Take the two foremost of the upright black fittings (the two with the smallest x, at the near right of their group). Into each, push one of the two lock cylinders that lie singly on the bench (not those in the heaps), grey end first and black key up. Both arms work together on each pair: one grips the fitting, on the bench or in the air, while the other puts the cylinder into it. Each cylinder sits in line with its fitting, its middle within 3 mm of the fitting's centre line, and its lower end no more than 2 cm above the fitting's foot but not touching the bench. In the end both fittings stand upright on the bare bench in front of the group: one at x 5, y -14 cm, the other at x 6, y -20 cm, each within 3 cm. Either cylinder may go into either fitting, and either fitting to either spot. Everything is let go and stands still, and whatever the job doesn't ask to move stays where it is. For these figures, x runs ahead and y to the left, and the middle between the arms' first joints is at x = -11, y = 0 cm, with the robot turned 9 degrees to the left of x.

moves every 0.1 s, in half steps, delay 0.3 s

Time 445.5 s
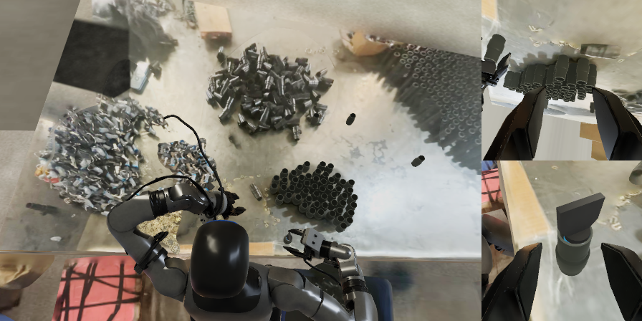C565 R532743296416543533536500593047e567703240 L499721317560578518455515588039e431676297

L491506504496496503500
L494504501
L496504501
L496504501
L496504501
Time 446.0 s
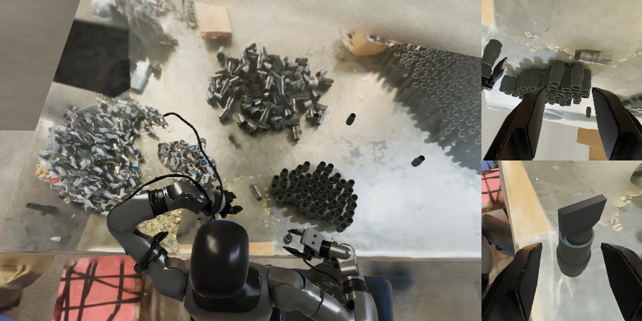C565 R531743296415543532535500593047e567703240 L496721318557580517453515587039e431675297

L496502501
hold
hold
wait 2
R517494495 L474510513494494513500
R533486490 L448520526491490528500
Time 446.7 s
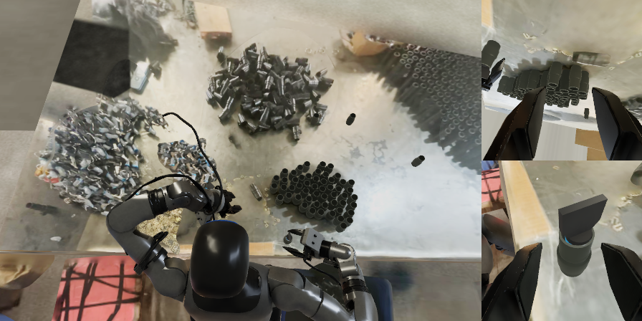C565 R531743296415543532535500594047e567702240 L496722319557581517452516586039e431675297

R534484496 L450520526491490526500
R543482500502514502500 L446526526491490530485
R553482498502524502500 L439530532490488534485
R545484500502522502500 L450524528493490528491
R538486505504528501500 L446524528493490530500
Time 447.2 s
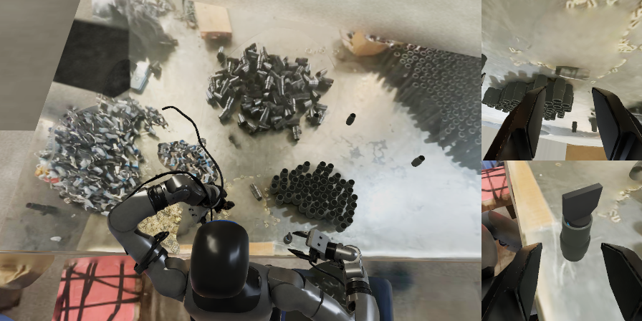C565 R535741294416544531535501594047e567701238 L489724322546588515445514583036e432674297

R538488507504536499500 L439530532492488536500
R530490507502530500500 L452526525495490529500
R530488509502530500500 L448530528494488532500
R536490508502538500500 L440538529492488536500
R544490506502548500500 L437552534490486545500
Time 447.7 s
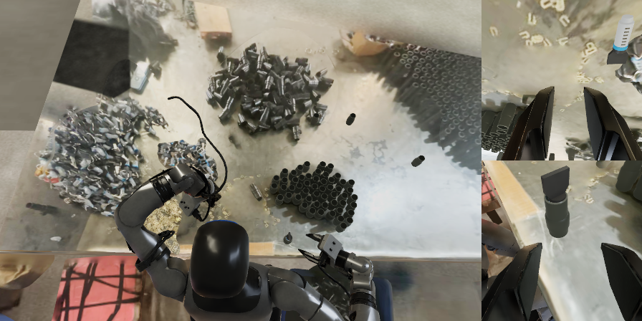C565 R543740293423544546552502586047e564699234 L479729327526596512437507578025e436674299

R544490508504548499500 L439556532492484546500
R545490510504548499495 L459538520496488531500
R547492510502548500495 L474516513501492516500
R547494510500548500494 L487502505
R547494510500548500500 L494502501
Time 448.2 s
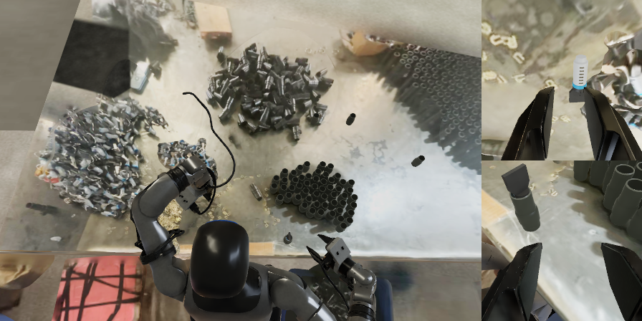C565 R552738294442544568576501565046e559697227 L468739333496600506430493571025e445676305

R547496510502548500495e476506478 L496502501
R547496510502548500500e476508480 L496502501e509488496
R547498510500548500500 Le511486496
R544500508500548500500
R531500504500532500500
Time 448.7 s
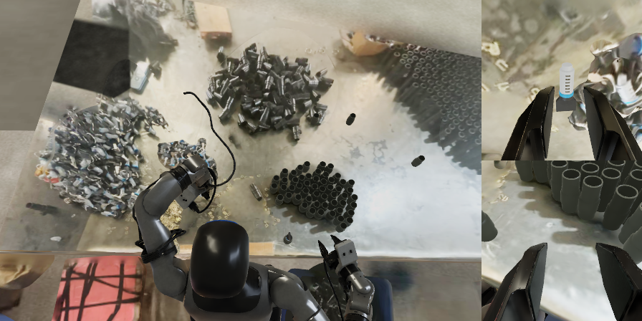C565 R560738296466544583593500538038e555695223 L466740334492599506429490570025e446677306

R527500503500530500500
R529502505498530500500
R527502505500530500500
R521502502500520500500
R515502503500516502500
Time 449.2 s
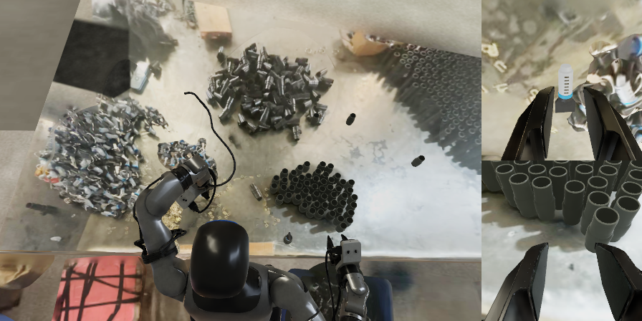C565 R568738298492544589600499509037e553697221 L466740334491599507429489570025e447676306

R515506503500518502500
R513506506500520502500 Le507490497
R513506506500520500500 Le509490496
R513506504498520500500
R511504502498514502500
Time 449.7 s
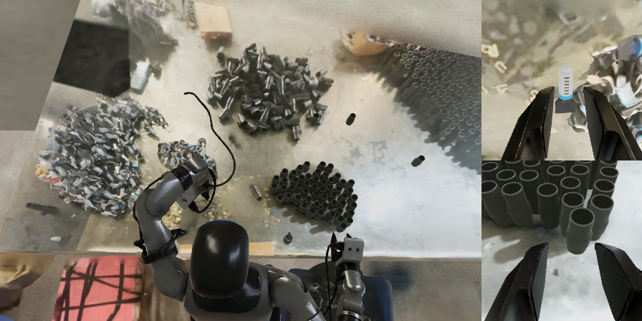C565 R573738300507544589600499493037e553697221 L466740334491599506429489570025e448675305

R506502501498508502500
R502502500
hold
hold
hold
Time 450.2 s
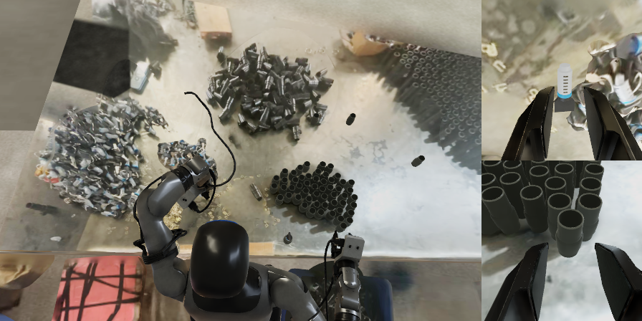C565 R575739301516545588598499482037e553699221 L466740335491599507429489570025e449674305

hold
L502512498
L501524496
L501532494
L499532496
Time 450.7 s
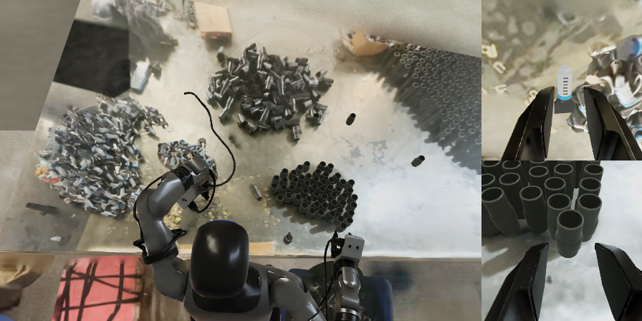C565 R575739301517545588598499481037e553699221 L465740334491599507429489570025e449674305

L500522498
L500516500
L500510500
L500508498
L500504498498498500483
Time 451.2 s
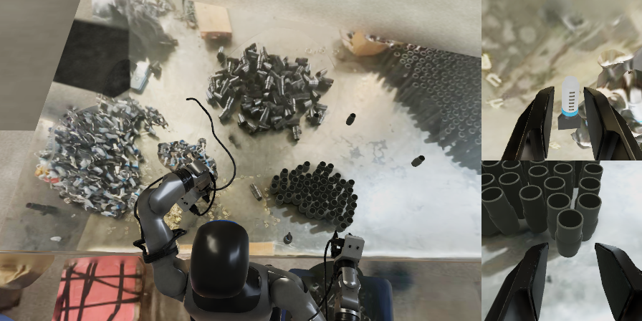C565 R575739301517545588598499481037e553699221 L466746334491599507430489570025e448677306

L500502498498500500483
L500502498498498500492
L498502498500498500494
L498502500500500500494
L500502498500500500494
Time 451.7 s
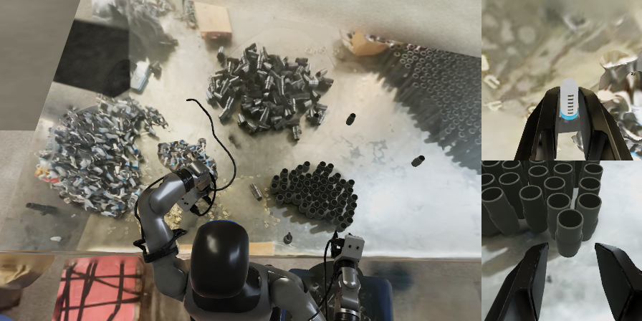C565 R575739301517545588598499481037e553699221 L466747334491599507429489570014e448677306

L508494490
L517488481
L524490475
L527496479
L520504486
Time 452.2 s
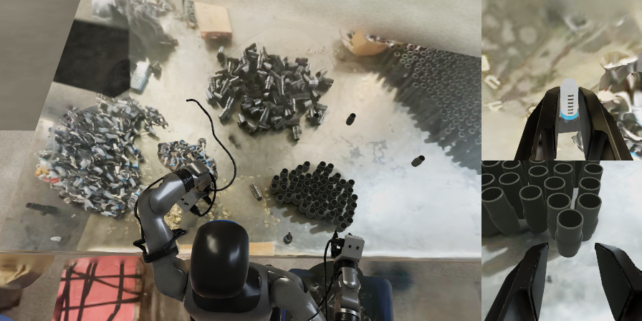C565 R575739301517545588598499481037e553699221 L466746333491599507429489570014e448677306

L513506492
L506504499502500498521
L504502499500500498521
L506502497498500498514
L505504495
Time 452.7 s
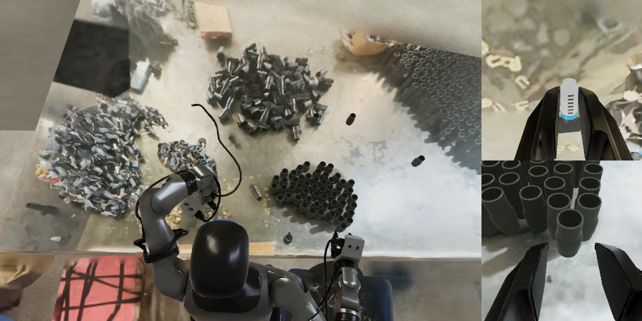C565 R575739301517545588598499481037e553699221 L469747330490599507429488569017e450676306

L504502497
L503502495
L503504495
L508488501497500494500
L511474506498502488500
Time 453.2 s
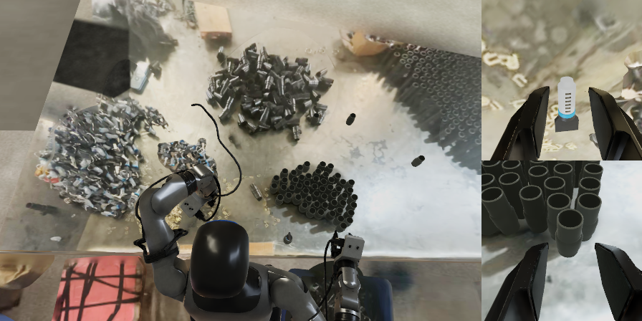C565 R575739301517545588598499481037e553699221 L469746330490599507429488569033e449675306

L516470519500502488500
L516470534504502489500
L519476535504500491500
L514482530505500493500
L511484524505500495500
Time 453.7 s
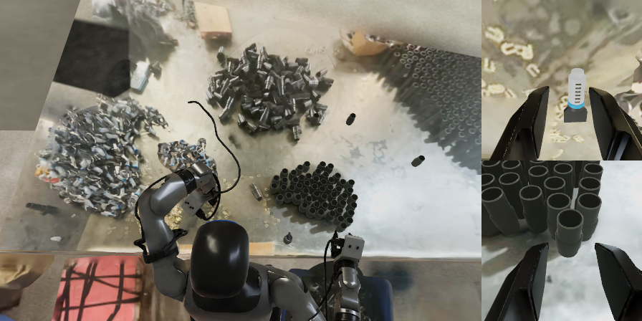C565 R575739301517545588598499481037e553699221 L472744330498600503428496570034e449675306

L508484523505500495500
L508486521
L506486523504500497500
L508486523503500495500
L502486520
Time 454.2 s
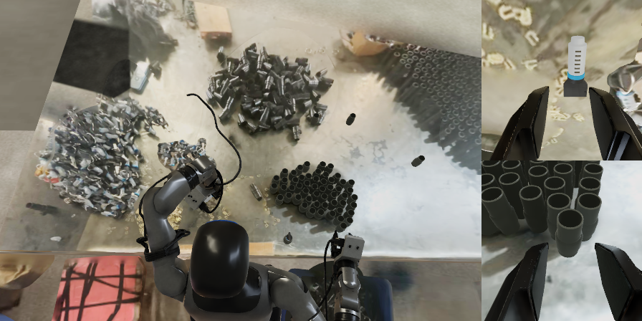C565 R575739301517545588598499481037e553699221 L476742334504600502428501570034e451676307

L499488514
L496492509
L496492509507500503500
L496492509507500503500
L498492509
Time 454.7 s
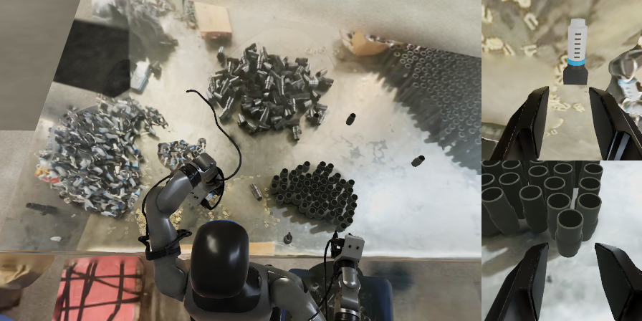C565 R575739301517545588598499481037e553699221 L478741336507600501428504570034e453677307

L499492508
L499494506
L501496504
L500496502
hold
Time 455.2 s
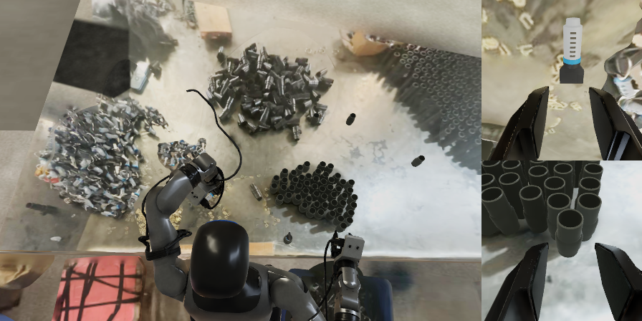C565 R575739301517545588598499481037e553699221 L477741336506600503429502570034e453677307

hold
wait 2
R501506508 L498512500498498500500
R501514518 L498526498498496500500
R502518522 L496534499
R504518520 L499534496
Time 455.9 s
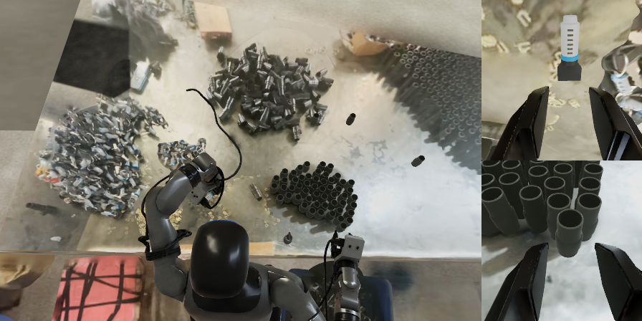C565 R575739301517545588598500481037e553699222 L477740337505600504429501570034e453677307

R505514513 L499526496
R504512511 L499520496
R503508506 L499516494
R503506504 L499512494
R502502502500498498473 L499508494498500498476
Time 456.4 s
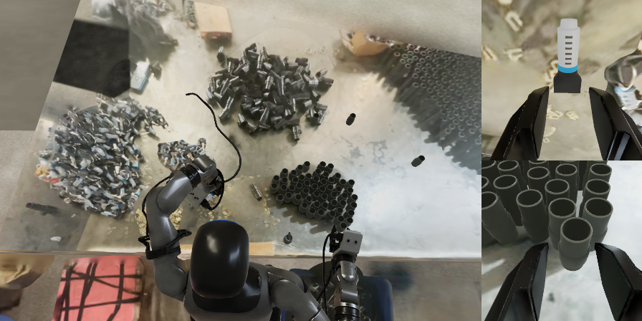C565 R575741306517544588598501481037e556702224 L477745337505600505427501569034e452679308

R502502502500498498473 L499508494498498500476
R500500502500498498485 L499508494498500500486
R500500502500500498489 L499508494496500501489
R500500502500500498489 L501506494496500501489
R500500502500500498489 L499506494498500500489
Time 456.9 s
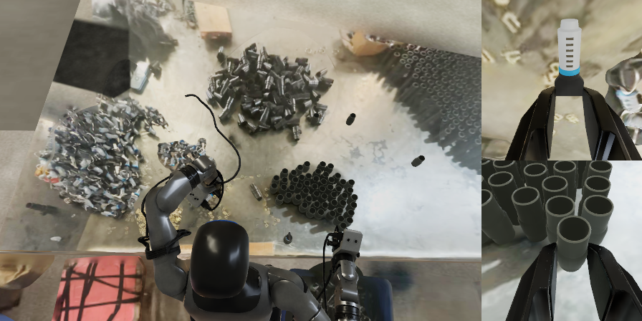C565 R575742306517544588598500481021e557703225 L477746337506600505427500569021e452680308

R497486496 L503484495499502496490
R497472493 L509462492501504492490
R492452487502492502490 L521440490504508477490
R486436488505486505490 L533426490510514466490
R482440491508474509490 L544430484513518459490
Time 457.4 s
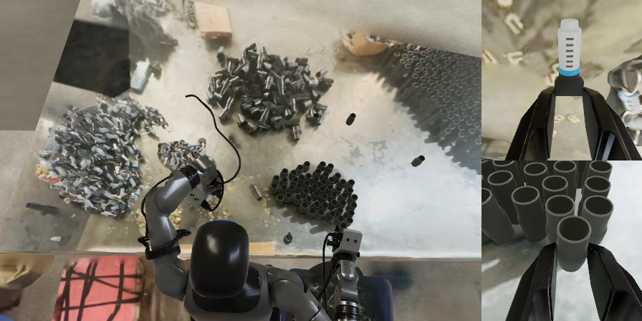C565 R575742305518545587598499481022e556702225 L477745337507600504427502569021e451679308

R481446495508468511490 L554432482515520459490
R481454497508464513490 L559436481516520456490
R479458496508464511490 L563438480516520456490
R475464497508464513490 L567440477516520456490
R471468497508466511490 L571438475516520456490
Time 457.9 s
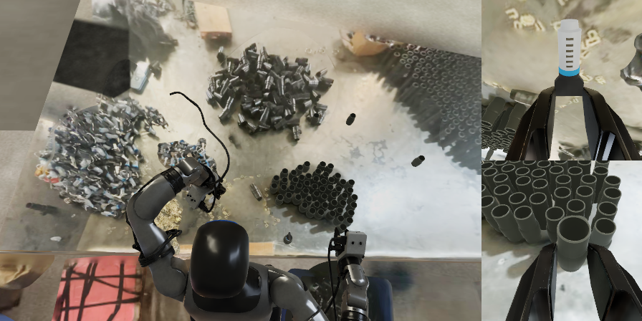C565 R571732303500545589600504498022e555694223 L484733333533594507436517575021e442674303

R467476500506466511490 L572438472516518454490
R465480500506466513490 L574442470516518454490
R464484503506464513490e517516515 L575444468514518453490
R466488502508464513490e517520517 L576444470514518453490e487526506
R466496502505464513490 L576444470516518452490e492528512
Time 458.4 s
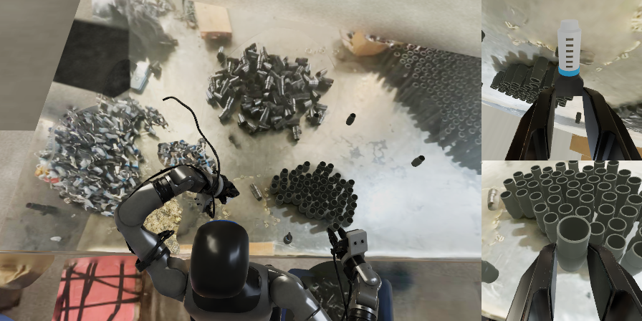C565 R563727302469541586595512528022e557692224 L496722328561579509453526584021e435675300

R464502501502464512490 L576442470518518452490
R464500503504466511490 L576440472520518454490
R464500501506466511490 L576444470518518454490
R464500501505464513490 L575444468519516452490
R464500501505464513490 L573444468519516452490
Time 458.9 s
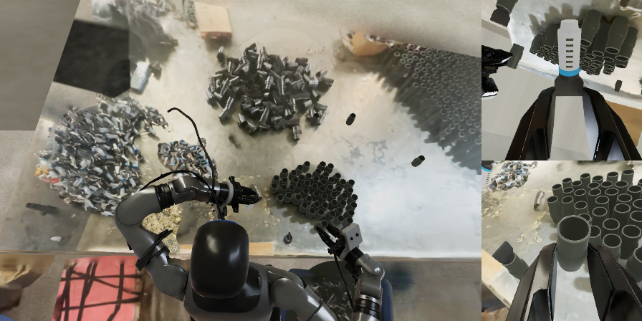C565 R554725303444534575583519553022e561695229 L510715321582557505472533590021e433680301

R464498501505464513490 L575444468519516452490
R464496501504466511490 L574444470519516452490
R467492500502466512490 L570450473518514452490
R471490497502470512490 L559452481516510456490
R479488498502478512490 L548458485516506465490
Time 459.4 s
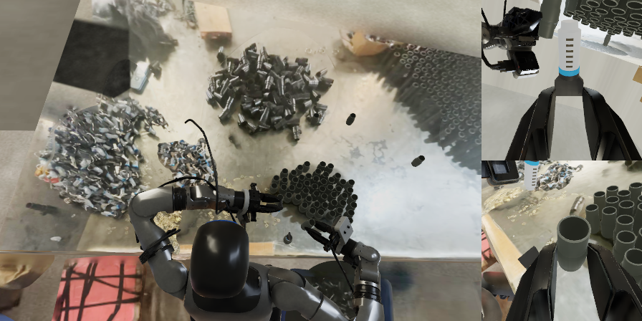C565 R544725303420524554559523577022e566698237 L528708312597525495497531595021e440688307

R490490500501490508490 L537464489513504473490
R496492503501496506490 L531472490510504478490
R501492504 L525476493509502482490
R501492504 L521480494507502484490
R503492504 L517480495506500487490
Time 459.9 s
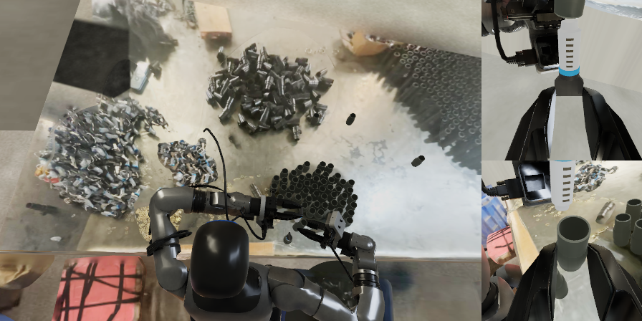C565 R539724302410520538543525587022e569699243 L540703307599503488511523597021e450695312

R501492504 L514484497506500489490
R501494504 L513482495506500489490
R500496502 L513484495504502489490
L513482495504502489490
L508482499504500491490
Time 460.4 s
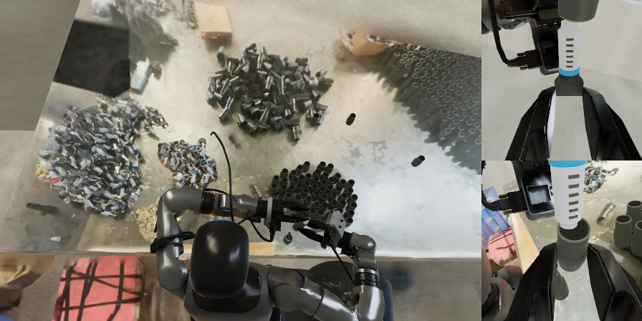C565 R539723302410519538542525587022e569699243 L545703305599496486515520597021e455698312

L504482497505500493490
L500484498503500493490
L500484498
L500482498
L500484498
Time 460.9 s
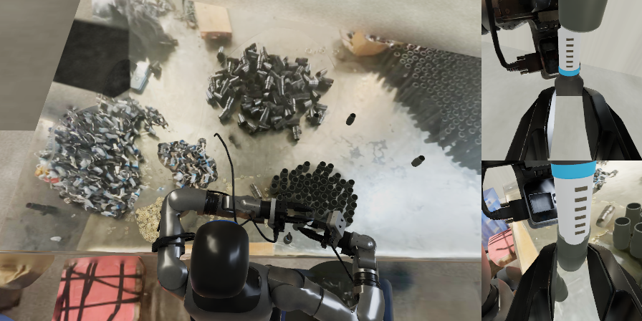C565 R539723303409518539542525587022e569699243 L547703304599494485516518597021e457700313

L500488500
L500492500
hold
hold
hold
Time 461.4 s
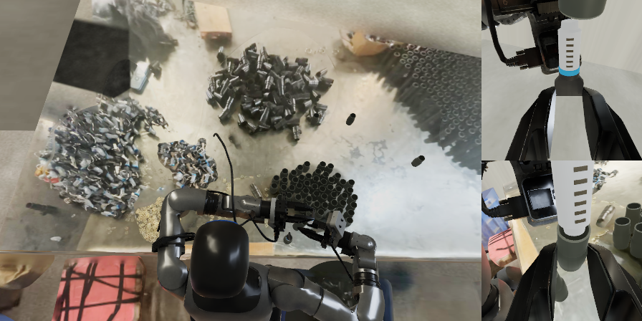C565 R539723303409518538542525587022e569699243 L547701305599492485516517597021e457700313

hold
L489502506499498492490
L480504512497498484490
L481504510497498486490
L488508502499500494490
L494512499
L493518497
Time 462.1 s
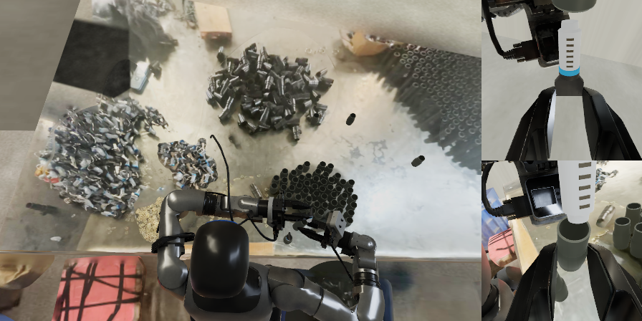C565 R539723303409518538542525587022e569699243 L545701306598485487516517597021e456702312

L495518495
L493518495
L491516498
L493514497501502504490
L495512497499502508490
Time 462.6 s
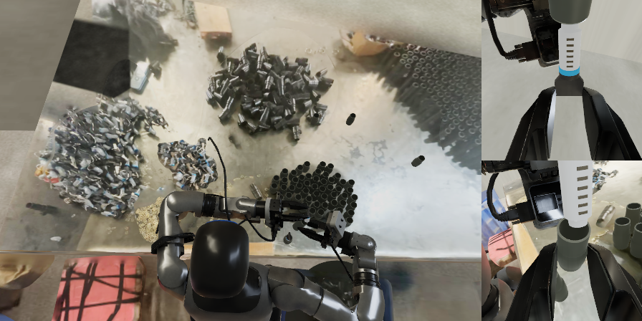C565 R539723303409518538542525587022e569699243 L544702306598483487516517597021e455704312

L503514493501504518490
L507516495503506526490
L509516496501504528490
L506514499497502519490
Re500490502 L502512502496500509490
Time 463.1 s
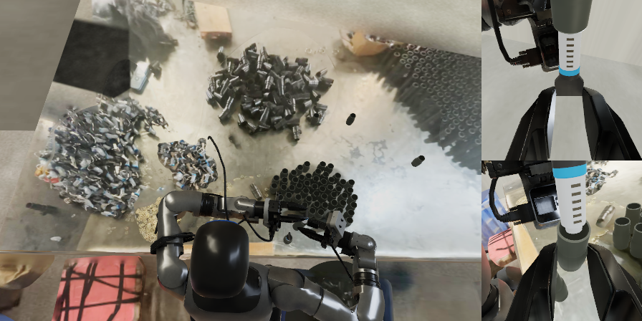C565 R539723303409518539542525587022e569699243 L543704306598487486516515597021e454703312

Re500490502 L500508502
L498506502
L498506502
L500506502
L500506500
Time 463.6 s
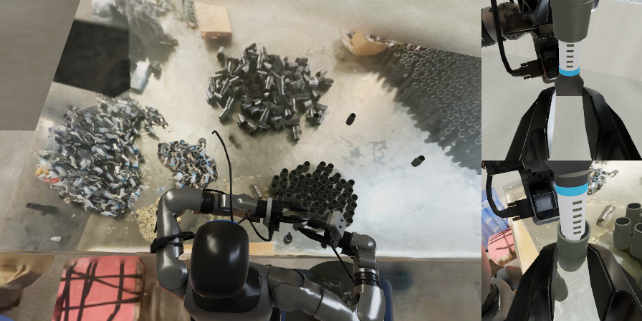C565 R539723303409518538542525587022e569698243 L544705305599498483517515597021e454699312

L500504500
L500504500
hold
hold
L504514497501504518490
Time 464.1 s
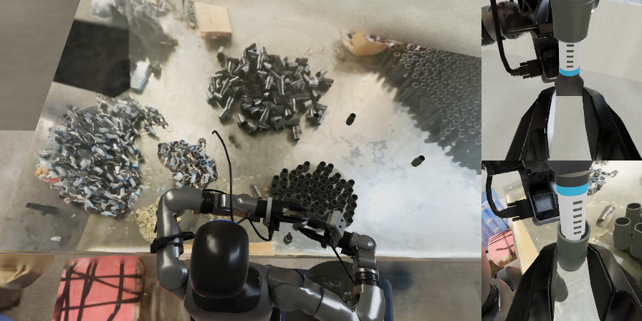C565 R539723303409518539542525587022e569698243 L544705305599498484516517597021e455698312

L509522494504506532490
L507532493504506534490
L501538494503504526490
L495536495501502516490
L493536495502502512490
L495516497
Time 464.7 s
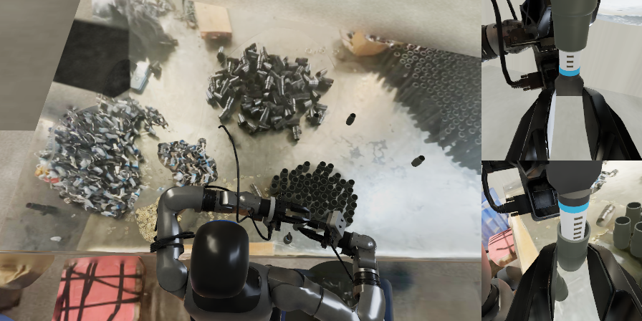C565 R539723303409518538542525587022e569698243 L545708305598512481517517597021e456694312

L498504498
L500502498502500498519
L500502498502500500519
L500500500502500500513
hold
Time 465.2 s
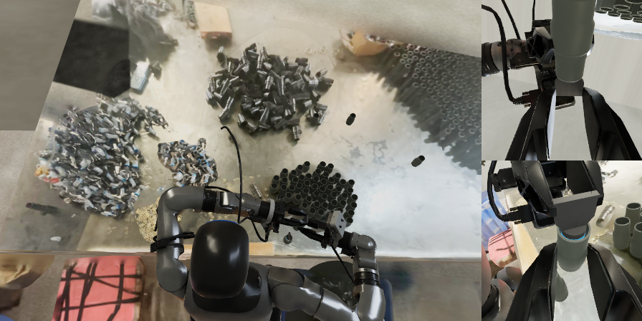C565 R539723303410518539542525587022e569698243 L544713304596518481516519597024e456694312

hold
hold
hold
R505508493501502496490 L489488504
R512516486502502491490 L477478508
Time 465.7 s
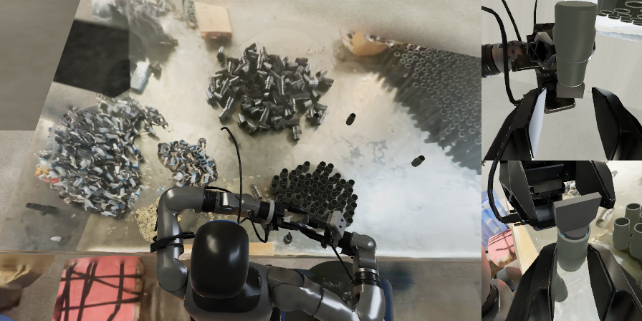C565 R539723303410518539542525587022e569698243 L544714304596518481516519597038e455694312

R520528478507506482490 L455468510
R525536473509508474490 L441462509
R524532477508508476490 L446468506
R519534484508506476490 L447470502
R516534487508506478490 L448472504
